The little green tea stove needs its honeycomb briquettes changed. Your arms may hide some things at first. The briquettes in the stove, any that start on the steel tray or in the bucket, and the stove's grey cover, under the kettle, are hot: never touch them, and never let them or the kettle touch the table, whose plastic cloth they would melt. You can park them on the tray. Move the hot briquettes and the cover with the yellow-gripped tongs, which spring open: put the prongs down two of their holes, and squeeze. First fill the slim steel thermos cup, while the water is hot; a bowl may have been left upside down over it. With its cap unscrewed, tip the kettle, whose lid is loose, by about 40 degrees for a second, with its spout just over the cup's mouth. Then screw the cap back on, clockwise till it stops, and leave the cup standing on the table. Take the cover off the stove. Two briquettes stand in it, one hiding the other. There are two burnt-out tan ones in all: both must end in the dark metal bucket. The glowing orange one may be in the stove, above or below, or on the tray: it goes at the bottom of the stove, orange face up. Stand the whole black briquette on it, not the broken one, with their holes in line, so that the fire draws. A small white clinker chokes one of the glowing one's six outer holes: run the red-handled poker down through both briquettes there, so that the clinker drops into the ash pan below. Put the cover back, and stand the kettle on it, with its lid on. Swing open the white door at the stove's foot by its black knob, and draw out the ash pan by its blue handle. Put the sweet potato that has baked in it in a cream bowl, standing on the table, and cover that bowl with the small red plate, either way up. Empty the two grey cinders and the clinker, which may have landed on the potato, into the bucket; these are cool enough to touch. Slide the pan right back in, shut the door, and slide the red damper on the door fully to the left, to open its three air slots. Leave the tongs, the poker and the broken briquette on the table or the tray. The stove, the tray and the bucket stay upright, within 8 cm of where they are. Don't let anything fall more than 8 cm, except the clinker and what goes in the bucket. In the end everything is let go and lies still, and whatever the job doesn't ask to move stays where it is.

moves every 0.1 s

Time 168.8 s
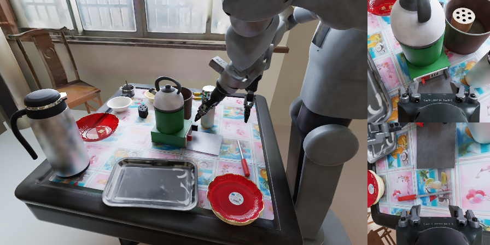C534 R569626429487587452523550584059e633541537 L518616427458585530559500581069e528498332

L503501500
L503501500
L502501500
L502501500
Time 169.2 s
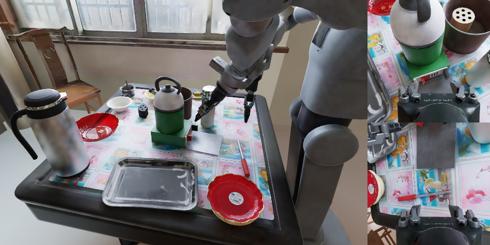C534 R569626429487587452523550583059e633541537 L519616427458586530559500581070e528498332

L502501500
hold
hold
hold
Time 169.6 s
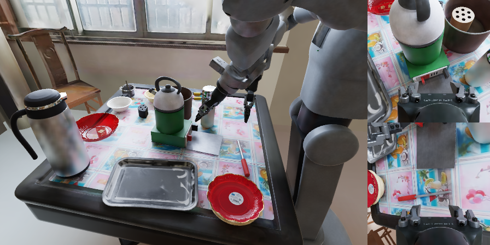C534 R569626429487587452523550583059e633541537 L519616427458586530559500581070e528498332

hold
hold
hold
hold
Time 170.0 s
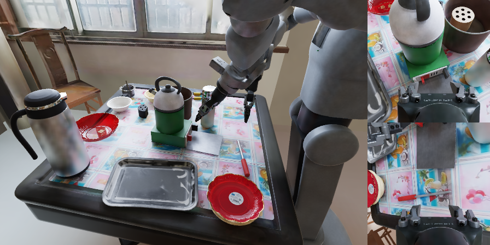C534 R569626429487587452523550583059e633541537 L519616427458586530559500581070e528498332

done
